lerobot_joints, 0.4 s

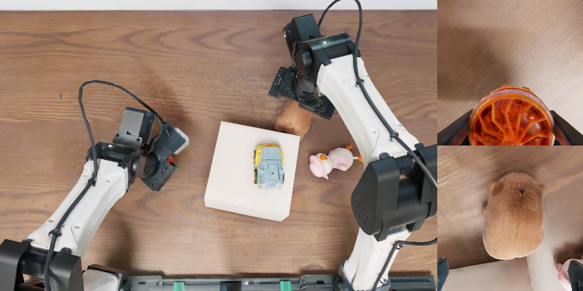R joints 15 115 101 -69 6 40, 401 -158 131, 15 -8 -99, -43 -90 1, 90. L joints -15 83 46 -37 10 29, 272 155 62, 23 -23 -95, -68 -73 1, 51. Camera 34 34 879, 33 -1 -94, -1 -100 1
{"right_j1.pos": 15.3, "right_j2.pos": 114.9, "right_j3.pos": 101.0, "right_j4.pos": -69.3, "right_j5.pos": 6.2, "right_j6.pos": 40.2, "right_grip.pos": 99, "left_j1.pos": -14.6, "left_j2.pos": 83.3, "left_j3.pos": 46.2, "left_j4.pos": -36.9, "left_j5.pos": 10.4, "left_j6.pos": 28.7, "left_grip.pos": 56}

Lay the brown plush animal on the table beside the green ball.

{"right_j1.pos": 14.6, "right_j2.pos": 115.3, "right_j3.pos": 101.4, "right_j4.pos": -69.3, "right_j5.pos": 6.1, "right_j6.pos": 40.2, "right_grip.pos": 99, "left_j1.pos": -14.6, "left_j2.pos": 83.3, "left_j3.pos": 46.2, "left_j4.pos": -36.9, "left_j5.pos": 10.4, "left_j6.pos": 28.7, "left_grip.pos": 9}
